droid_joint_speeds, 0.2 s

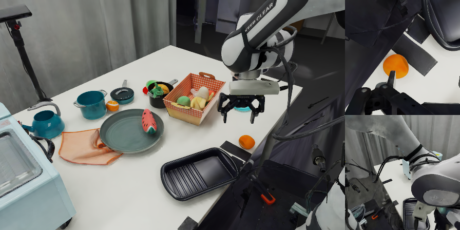R joints -12 -5 -28 -148 1 136 21, 309 -250 127, -9 13 -99, 88 47 -2, 88. Camera 182 399 642, 41 -68 -61, -86 -51 0

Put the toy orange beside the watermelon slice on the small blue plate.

[-0.09, 0.00, -0.04, -0.05, -0.20, 0.14, -0.05, 0.01]
